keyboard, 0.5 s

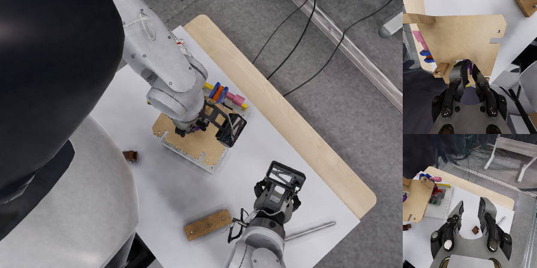R 184 866 142, 36 47 80, 91 1 -41, 34. L -20 895 263, 9 100 -1, -51 4 -86, 5. Camera 1115, 0 96 26, 100 0 0

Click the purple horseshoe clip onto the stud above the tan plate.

L> d5 f1 w8 x5
